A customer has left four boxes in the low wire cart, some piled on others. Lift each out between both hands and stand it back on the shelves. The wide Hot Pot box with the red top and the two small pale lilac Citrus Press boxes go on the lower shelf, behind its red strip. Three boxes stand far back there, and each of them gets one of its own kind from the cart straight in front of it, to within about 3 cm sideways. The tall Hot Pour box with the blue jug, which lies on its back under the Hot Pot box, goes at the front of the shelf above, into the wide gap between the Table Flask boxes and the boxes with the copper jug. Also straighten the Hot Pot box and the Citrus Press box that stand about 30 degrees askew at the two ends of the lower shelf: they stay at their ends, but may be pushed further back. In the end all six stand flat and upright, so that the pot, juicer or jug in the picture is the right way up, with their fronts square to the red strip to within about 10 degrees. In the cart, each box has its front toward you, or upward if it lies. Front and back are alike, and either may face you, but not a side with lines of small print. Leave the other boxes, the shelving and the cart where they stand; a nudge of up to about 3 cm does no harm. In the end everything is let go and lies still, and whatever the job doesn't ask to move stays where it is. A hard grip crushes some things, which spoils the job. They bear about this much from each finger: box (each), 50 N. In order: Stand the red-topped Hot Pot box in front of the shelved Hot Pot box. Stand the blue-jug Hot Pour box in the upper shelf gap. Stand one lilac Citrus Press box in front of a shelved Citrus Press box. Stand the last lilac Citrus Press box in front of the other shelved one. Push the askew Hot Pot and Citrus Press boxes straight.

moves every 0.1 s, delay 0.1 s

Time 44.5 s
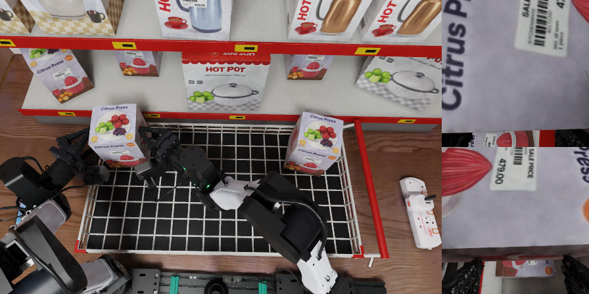C565 R452672336421502561500400503063 L423670332546516587502598481062

R480475468504487503500 L529483495504516498500
R480475469504487503500 L529484495504516498500
R480475468505487503500 L529483495504516498500
R480474469505487504500 L529482495505516499500
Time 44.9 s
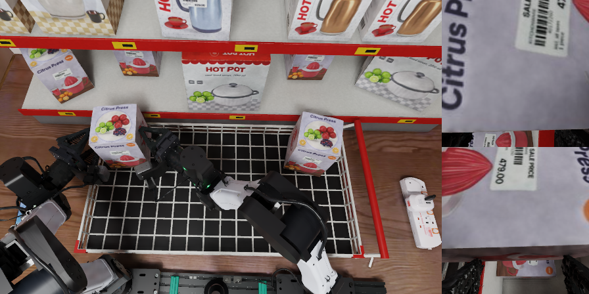C565 R452672336421502561499400503063 L423671332546516587502598481062

R480474469505487503500 L529482495505516499500
R480474469505487503500 L529482496505516499500
R480474469505487504500 L529482496505516499500
R477460464506487504500 L533466495508520500500
R474448460507486505500 L536449494510525500500
R475429468510489507500 L537437502512528501500
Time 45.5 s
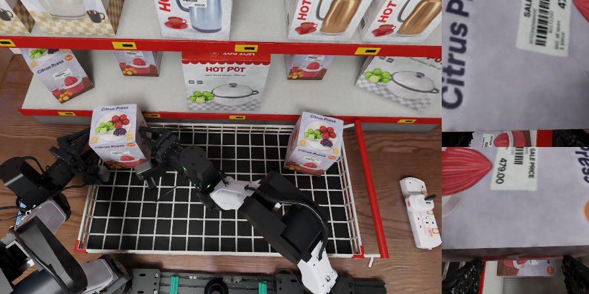C565 R453671336421503561499400503063 L423670332547516587504598480062

R474436469510488507500 L536444501513527501500
R473432477511490507500 L537448503511527500500
R474442489511491506500 L538455510508527498500
R475445501511493505500 L539454521508528499500
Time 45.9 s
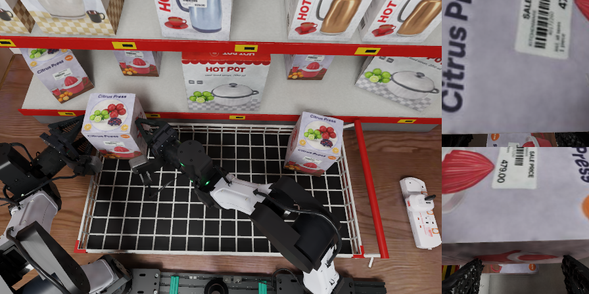C565 R452659338424498565502400499063 L423657338553511584499599488062

R476455499510492504500 L540463516506528498500
R472463501509491503500 L539472518504527498500
R469468506509490503500 L538477523504526498500
R468471509508490502500 L539479526503526497500
